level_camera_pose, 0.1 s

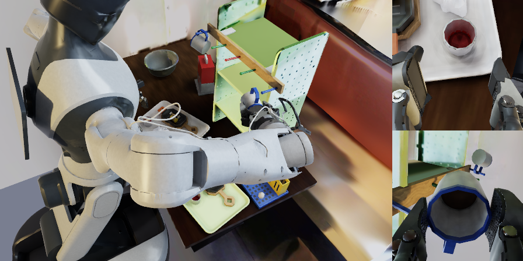R 166 632 627, -13 35 93, -96 18 -20, 58. L -263 1017 987, 58 58 -58, -71 0 -71, 60. Camera 1077, 0 76 65, 100 0 0
R542658407487535593404518480058 L434754497558558442429500429060

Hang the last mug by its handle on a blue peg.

R542658406488535593404518480018
